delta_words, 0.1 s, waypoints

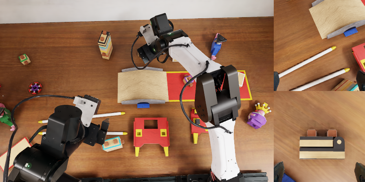R 53 734 478, -30 87 40, 80 0 60, 84. L -134 597 146, 23 76 61, 94 0 -35, 92. Camera 793, 0 93 36, 100 0 0

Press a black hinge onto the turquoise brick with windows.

R right 0 tipaway 0 open 1 L up 1 away 1 tipaway 0 open 1
